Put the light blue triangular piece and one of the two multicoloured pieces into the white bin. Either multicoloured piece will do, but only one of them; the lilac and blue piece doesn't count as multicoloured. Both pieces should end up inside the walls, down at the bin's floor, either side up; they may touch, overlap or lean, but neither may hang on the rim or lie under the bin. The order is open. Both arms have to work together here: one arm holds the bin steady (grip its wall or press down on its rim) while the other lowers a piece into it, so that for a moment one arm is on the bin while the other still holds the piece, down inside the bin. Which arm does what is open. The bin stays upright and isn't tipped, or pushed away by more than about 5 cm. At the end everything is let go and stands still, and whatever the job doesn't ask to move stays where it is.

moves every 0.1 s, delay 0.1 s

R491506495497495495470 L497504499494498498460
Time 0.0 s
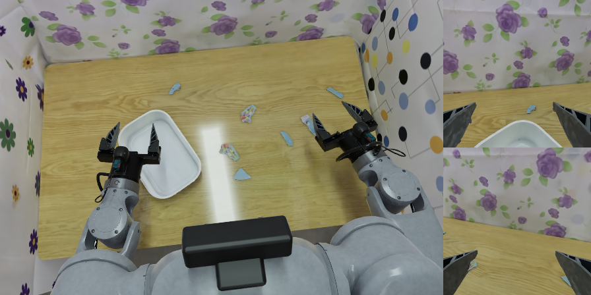C574 R566694332462528588592499539082e600654202 L445692320503526597600499497083e430664181

R482512489493490489469 L493508497488496495460
R476514486492487487481 L492506498487494494467
R475514486492487487500 L491506499488494495486
R475515485491487486500 L492505499488495495495
R475514485492487486500 L491505499487494495500
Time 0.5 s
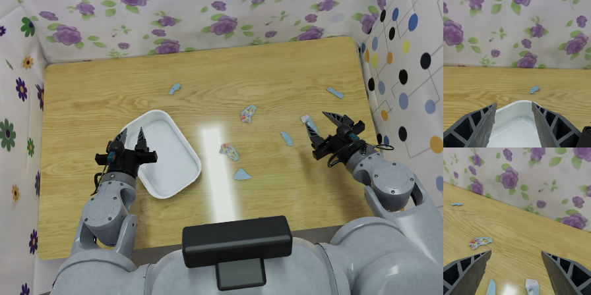C574 R555702325455550573580486559052e608649208 L441699317498551586599490508037e433669185

R475514486492487487500 L491505499488494495500
R475515486492487487500 L492504500488494494500
R475513487492486486500 L491506500487494494500
R475513486492486486500 L491504501488494494500e508519527
R475512487493486487500 L491505501488494495500e477507526
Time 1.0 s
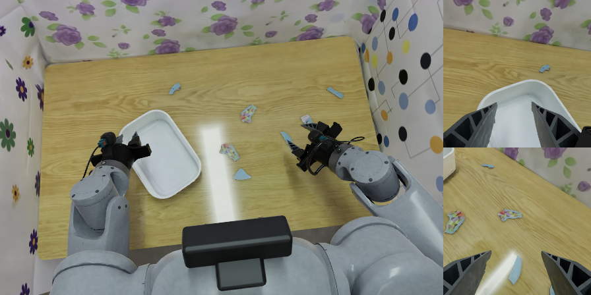C574 R544711317455572553560480577052e615645222 L437704315497571570596482522037e435677195

R475512488493486487500 L491506500488495496500
R476512489493486486500 L491507499487496496500
R476510490493486486500 L491508499487495496500e472500529
R476509491494487487500 L490507500487495496500e474499529
R476508494495487488500 L490508499486496496500
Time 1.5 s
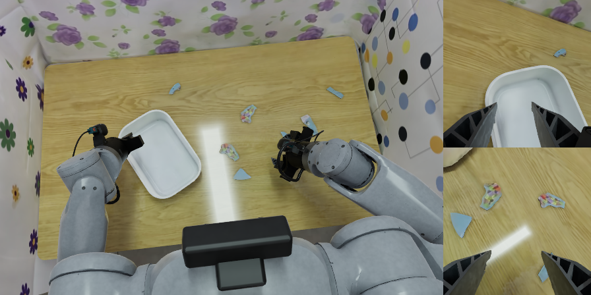C574 R533719309466589531535481592052e617646244 L434709313499587550592481535037e422676208

R474508494494487488500 L489507500487495496500
R473509494494488488500 L490507500487495495500e463483526
R475508495494487487500 L491508499487495495500e450469525
R481512495493486482500e464429624 L486509497486495497500
R494511499495489482500e466433605 L490505499491497499500
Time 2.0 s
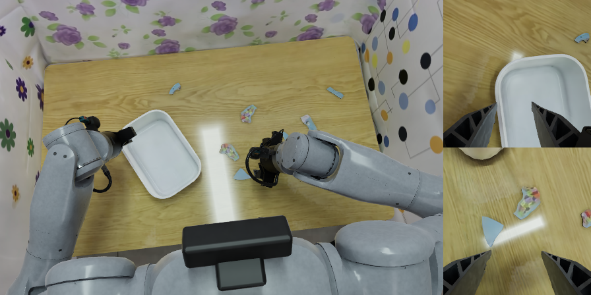C574 R519722302468593517519489598052e611646266 L431713311505595530586481547037e408670219

R501515499495488477500e454435602 L492504500493497499500e477478515
R508517502496487475500e445435595 L495505498492497497500e478477515
R510516505498487475500e441441583 L491505498491497499500
R513510512501490480500e452450559 L495503500495498499500
R505504514502492487500e462467537 L497502501496499499500e488484509
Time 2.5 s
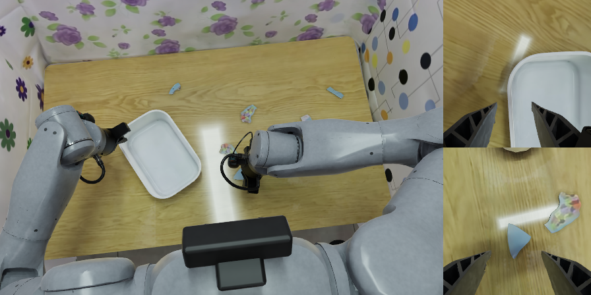C574 R516728298488599504503497600052e597634293 L428715311507598518583484553037e399661226

R495502506501494493500 L497503499496499498500e485480509
R492503498499495496500 L493502499496498500500
R493504496498496496500e477489514 L496502499496498499500
R495504496498497496500e475485515 L498502500496499499500e492486509
R494503500499496496500 L498503500497499499500e489482509
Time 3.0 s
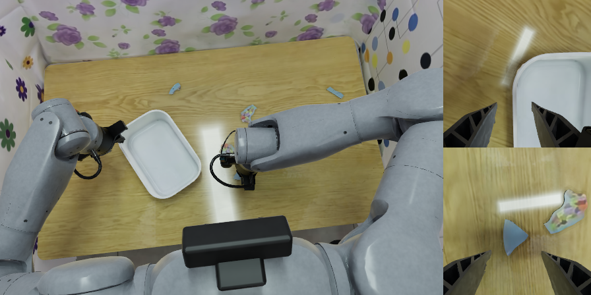C574 R514730298497600501496499600052e584626304 L428717310510599511582485556037e395656229

R494503499499496497500 L495502499497499500500
R496502499499497498500 L497501500
R499501499e487488506
Re490488505 Le496492503
R501499503 Le496492503
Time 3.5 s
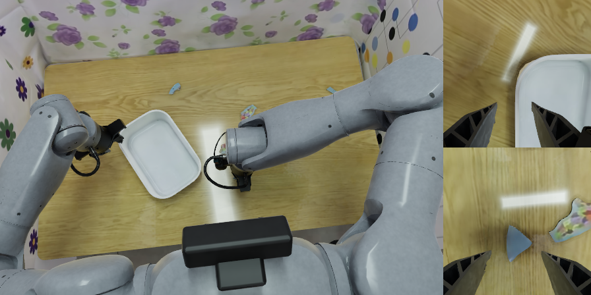C574 R513731297500600499492501600052e577622307 L426717310510599509581487557037e393652231

hold
hold
hold
hold
hold
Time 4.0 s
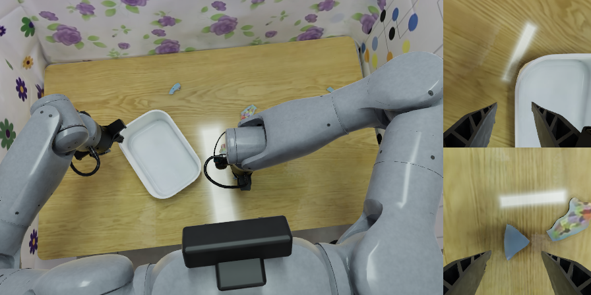C574 R513731298500600500492500600052e576621307 L426717310510599508581487557037e393651232

hold
hold
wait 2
R500508500 L502510500
R501514500500501500500 L504517500499499500500
R502515499 L505520499
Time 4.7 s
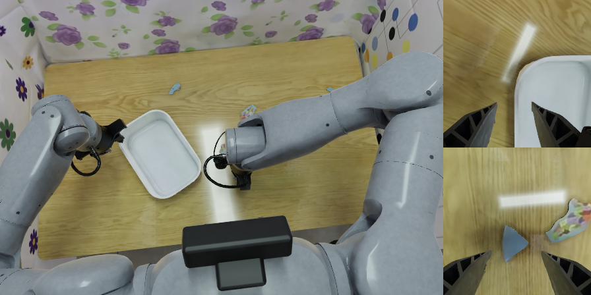C574 R513734298500600500493500600052e574621308 L427721310510599508581487558037e393651232

R502513499e484493505 L504516500e497494505
R501510499e481488506 L503513500e495489505
R502507503 L498509500
R500505502501500499500 L500508501
R501506500e488493503 L501507500
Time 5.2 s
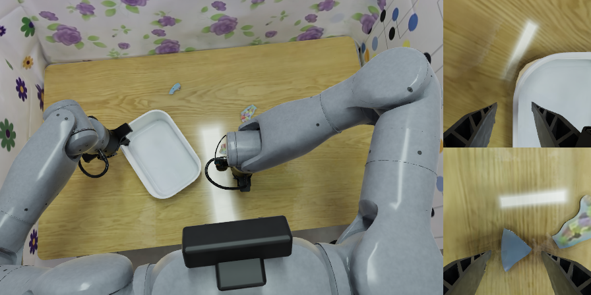C574 R513738298500600500494500600052e569620309 L428726311510599508580487558037e393651234

R501506498e485491504 L502507500e499497502
R502505502 L502508500e498496503
R500504502500500500500 L499506500
R500502500 L499503500
Re495496501
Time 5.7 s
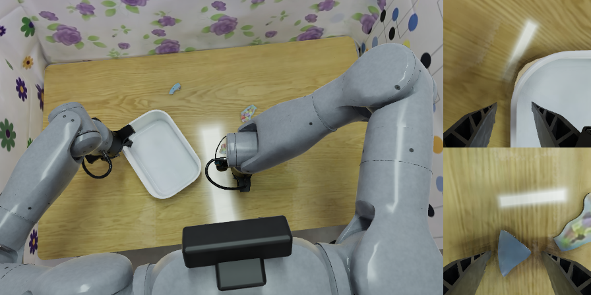C574 R513740298500600500494500600052e566619310 L429729310510599508580487558037e393651235

Re495496501
hold
hold
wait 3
R500501500500500500495
R500502500500500500495
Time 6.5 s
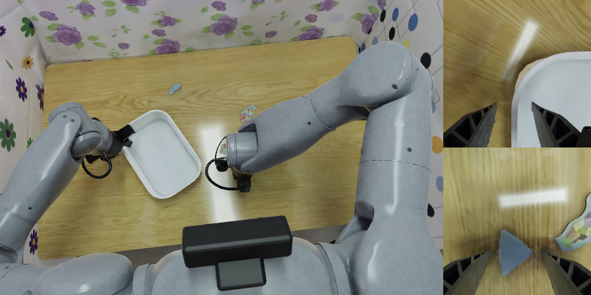C574 R513740298500600500494500600049e565618310 L429729311510599508580487558037e393651235

R500501500500500500490
R501501500500500500490e496497501
R501501499500500500490e496497501
R502501499500500499490
R501501499500500500490
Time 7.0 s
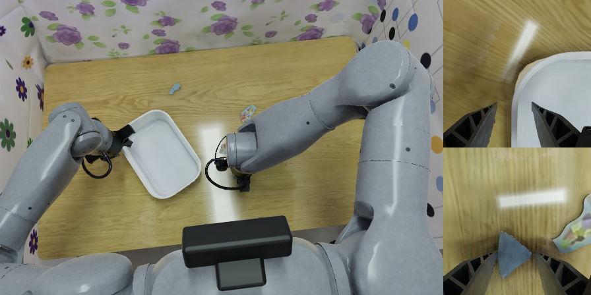C574 R513740298500600501494499600034e564617310 L429729311510599508580487558037e393651235

R501501499499500500490
R501501499499500500490
R501501499500501500495
R501501499500500500495
R501501499500500500495
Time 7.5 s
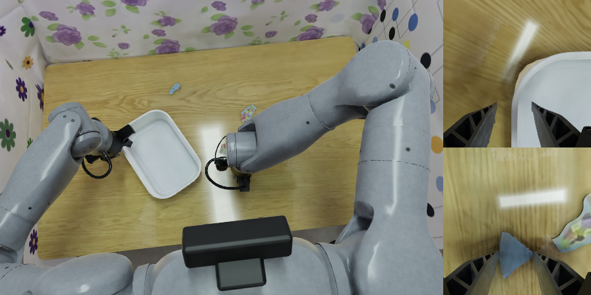C574 R513740298500600500494500600033e564617310 L429729311510599508580487558037e393651235

R501501499500500500505
hold
hold
R497493503 L500500500500500500464
R493485507 L500500500500500500464
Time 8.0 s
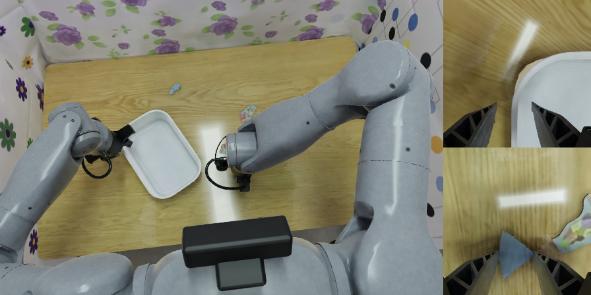C574 R513739298501600499494501600033e564615310 L429729311510599508580487558014e393651235

R484475512500503500500 L500500500500500500478
R477470515501506501500
R476472514502506501500e486476500
R474474513502507501500e480476500 Le497493502
R471474512502506501500 Le496492502
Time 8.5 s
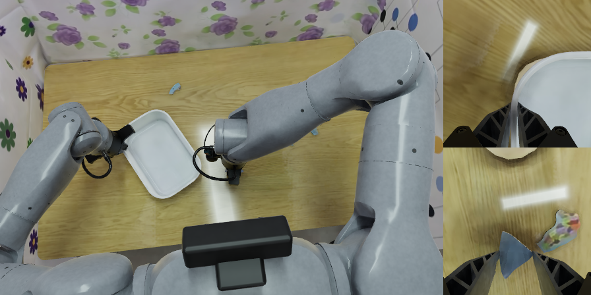C574 R505728301501600498504502600033e560609310 L429729311511599508580487558005e392650235

R469473511502507501500
R478482508502505501500
R475486507502504501500e475483497
R470486504501506500500e467482496
R463483507503507500500
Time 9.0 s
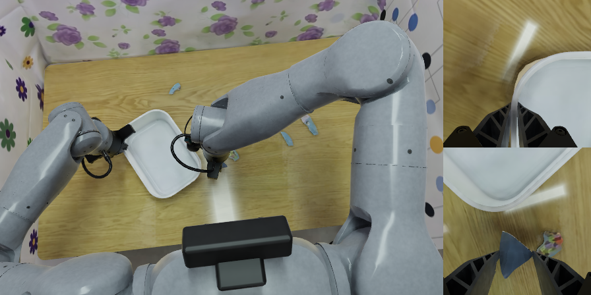C574 R492719303500600498516502599033e551603310 L429729311510599508581487558005e392649235

R474488505502504500500
R473497501502504501500
R468504498501507500500e466501495
R460506496501507501500e459504493 Le497494502
R474505500502503500500 Le497493502
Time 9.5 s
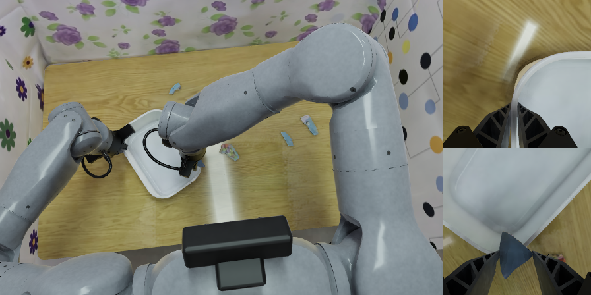C574 R476718303500600499528501596033e536603308 L429729311510599508580487558005e392648236

R480513498501504500500
R479522495501507500500
R477526493501507500500
R483519494500505500500
R488517496
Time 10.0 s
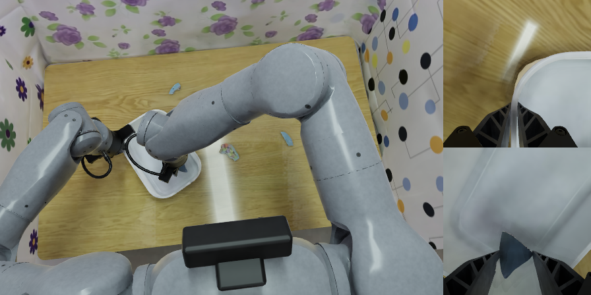C574 R467727300500600499537501593033e527610306 L429729311510599508581487558005e391647236

R492517498501502500500
R493517497e497522500
R494514497e500522501
R493511496499502500500
R495508499
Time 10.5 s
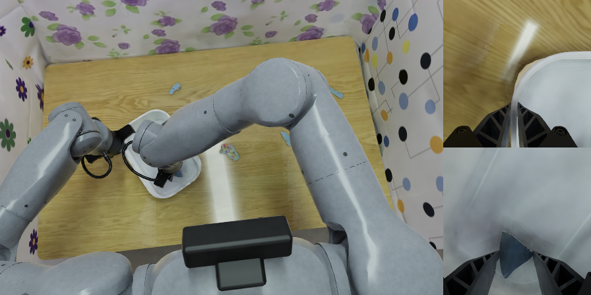C574 R464734299500600499539501592033e524619305 L429729311510599508581487558005e391647236

R495506500
R496506499
R497506500e502512500 Le498495501
R497507500501501500500e504514501 Le498495501
R496504499
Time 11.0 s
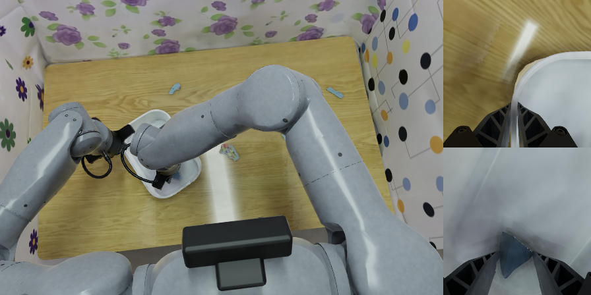C574 R463738298501600499540500592033e523623305 L429729311510599508580487558005e391646236

R497501500
R498499502
R498499502
R498499502
R498499502
hold
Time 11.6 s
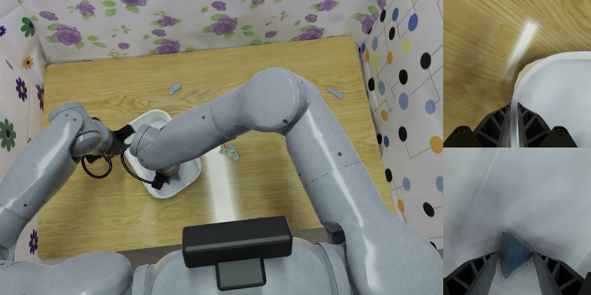C574 R463738298501600499540500591033e524625305 L429729311510599508581487558005e391646237

hold
hold
R500500500500500501514
R500500500500500500513
R501500500500500500509
hold
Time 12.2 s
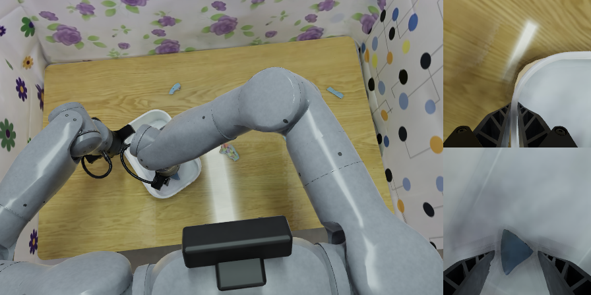C574 R462738298500600500540500591045e525623305 L429729311510599508581487558005e391646237

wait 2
R505486502
R509472503
R516459508500506500500
R523454510500511500500
R534459516501513500500e543469510
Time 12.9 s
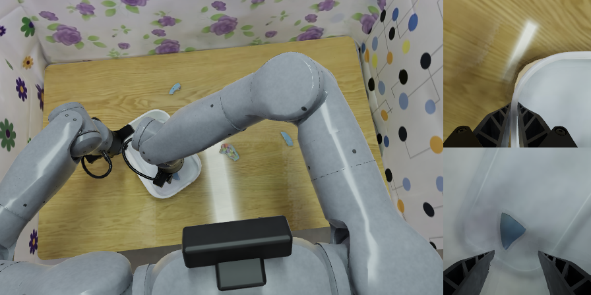C574 R469724299501600499547501588045e532615308 L429729311510599508581487558005e391646237

R541466518501513500500e550476508
R542485516500512501500
R537499515501510501500
R537507512500510500500
R535512510500510499500
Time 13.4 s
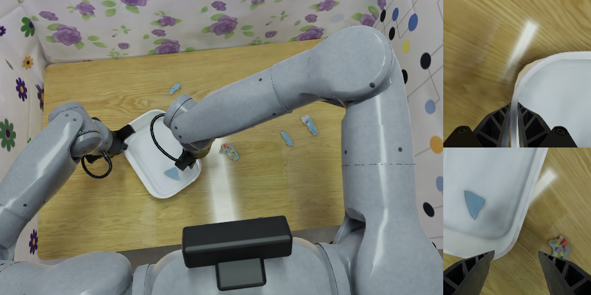C574 R488718307500600500565500576045e552608310 L429729311510599508581487558005e391646237

R534517510500510499500
R531519508499508500500e527515500
R521513504499505500500e521513500
R517512502499505500500
R514511503499505500500
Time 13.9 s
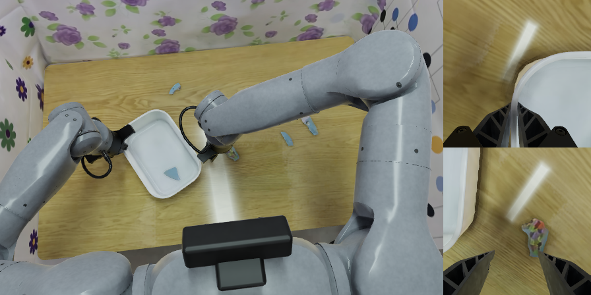C574 R498724311499600501572500570045e561611310 L429729311510599508581487558005e391646237

R516512503499505499500
R513510503500504499500
R510508501
R508507501499502500500
R508506501499503500500
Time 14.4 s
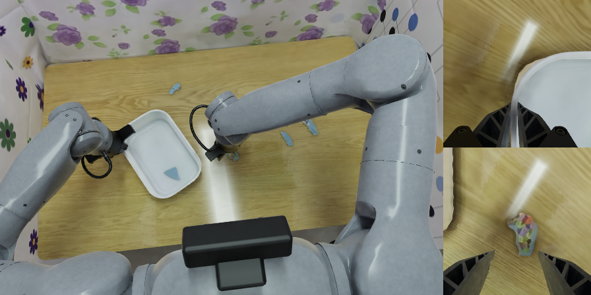C574 R504728312500600500576500565045e565614310 L429729311510599508581487558005e391646237

R508506502
R508506501500502500500
R507506501
R506504500
R503502499
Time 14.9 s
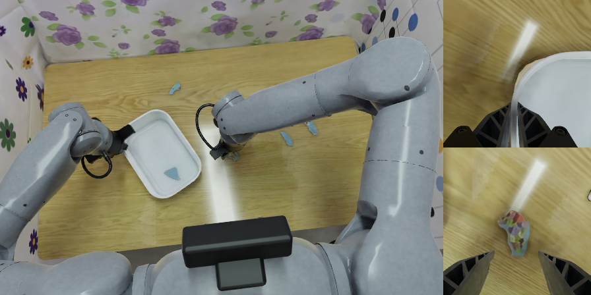C574 R506730313500600500578500563045e567615310 L429729311510599508581487558005e391646237

R502501499
R501501499
R501501499
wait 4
R500508500
R500515500500501500500
R501516499
R500513498
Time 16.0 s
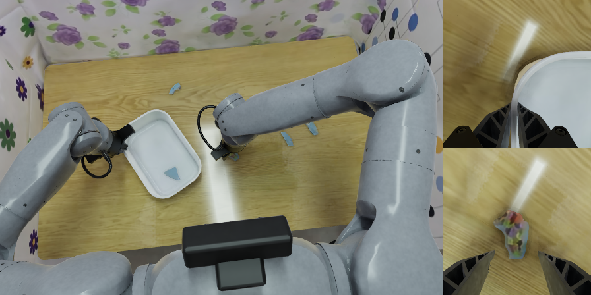C574 R507734313500600500578500562045e566617310 L429729311510599508581487558005e391646237

R500510499
R500509500
R500508500
R500508500
R500507500
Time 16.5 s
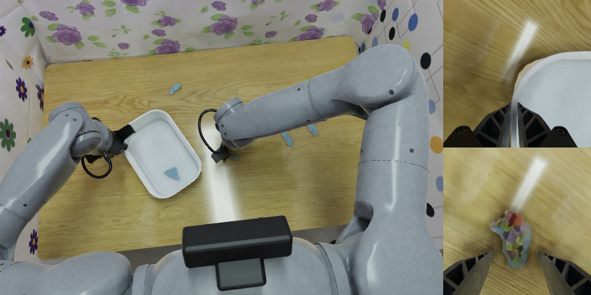C574 R507739313500600500578500562045e565620310 L429729311510599508581487558005e391646237

R500506500
R499503500
hold
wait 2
R499500502500501500494
R498501503500501500494
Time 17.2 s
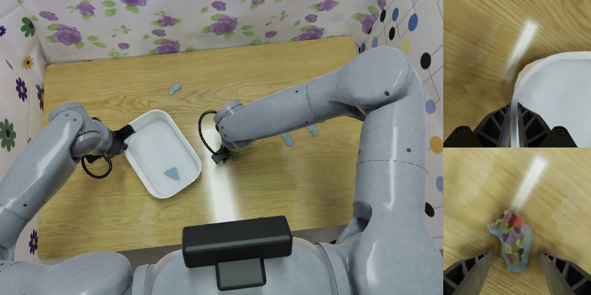C574 R507740313500600500579500562043e564622310 L429729311510599508581487558005e391646237

R498501502500500500488
R498499500500500500488
R498499500500500500488
R499498500500500500488
R499497500500500500488
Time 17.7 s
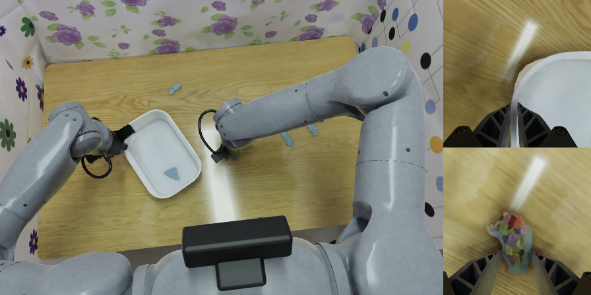C574 R507740313500600499579500562029e564622310 L429729311510599508581487558005e391646237

R500498500500500500488
R499499501501500501494
R499499501501500501494
R500499500500500500494
R500499500500500500504
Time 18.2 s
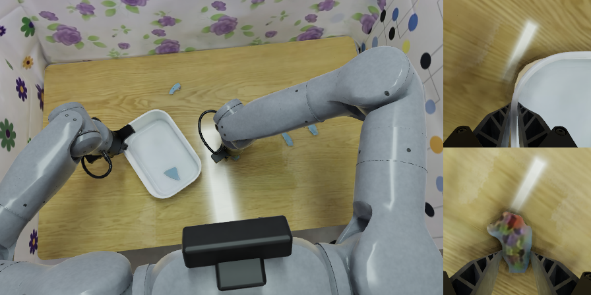C574 R507740313500600500578500562028e564621310 L429729311510599508581487558005e391646237

hold
hold
R495491500
R491483500
R481470499500502500500
R474462498500504500500
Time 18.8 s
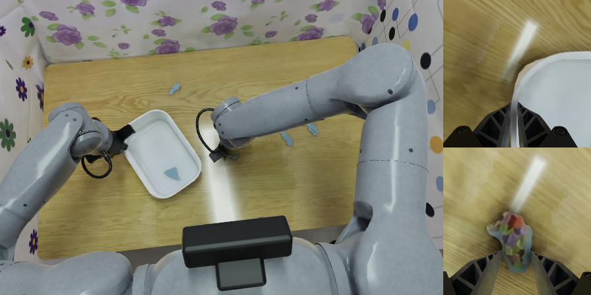C574 R504734312501600499580500560028e563618310 L429729311510599508581487558005e391646237

R464458498501504501500
R459458498501505501500e485491501
R459468497501504501500e483501502
R461479495500504502500
R464485493500504501500
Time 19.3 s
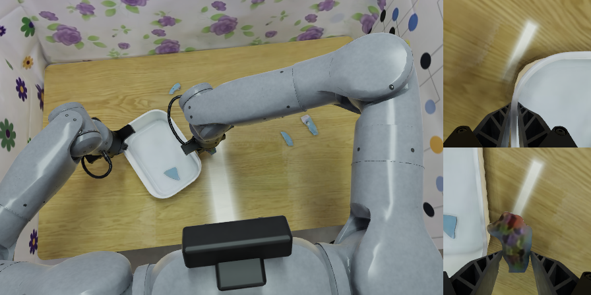C574 R487716311500600500585500552028e556615311 L429729311510599508581487558005e391646237

R477491496
R476501497500502500500e487524500
R470508497500504499500e481535499
R461511490498505501500
R466519490498504501500
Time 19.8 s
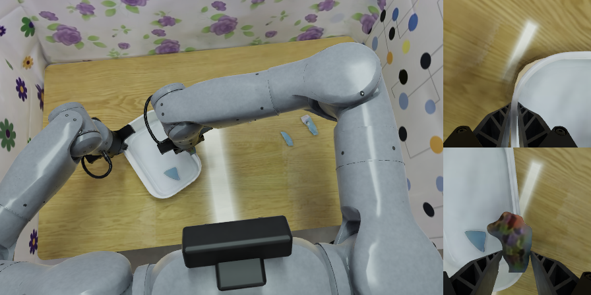C574 R473716310500600501589499546028e546623310 L429729311510599508581487558005e391646237

R471526494499504501500e476535492
R476529494500503500500e480539490
R484520491498503500500
R488517493
R490517497
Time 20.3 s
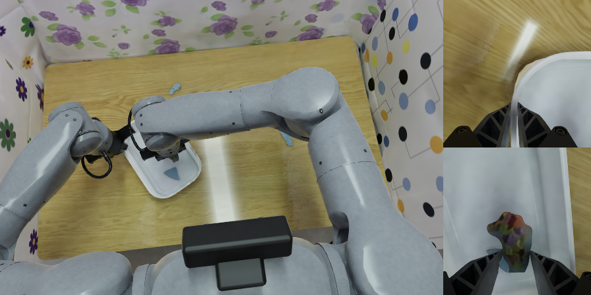C574 R462727309500600500591500541028e537636307 L429729311510599508581487558005e391646237

R492518496e493519493
R495515496500501500500e496518493
R495512495
R495509497
R496508498
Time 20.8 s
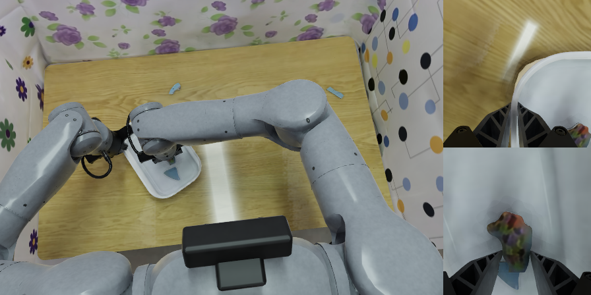C574 R460733308500600501592500540028e534641305 L429729311510599508581487558005e391646237

R497508498
R497508497
R497508498
R498506498
R500503498
